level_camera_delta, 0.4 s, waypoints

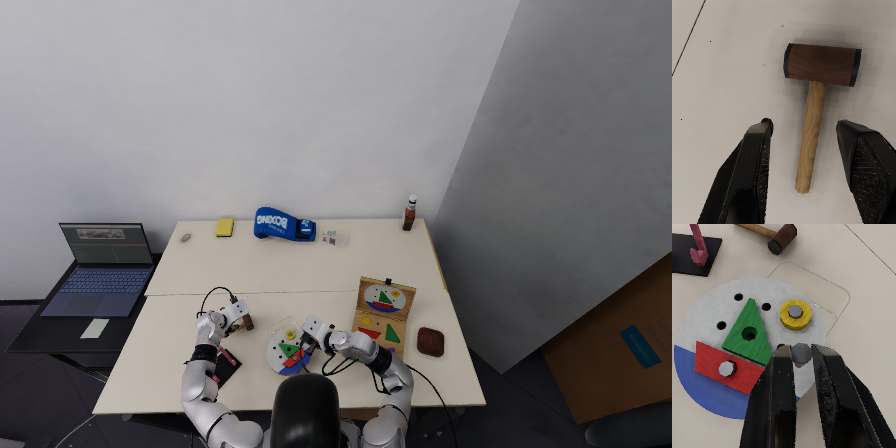R -93 883 357, -71 60 36, 45 0 89, 11. L -351 954 435, 10 90 43, 58 30 -76, 35. Camera 1023, 0 73 69, 100 0 0

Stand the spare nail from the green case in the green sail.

R462507484499494499489 L500500500500500500501
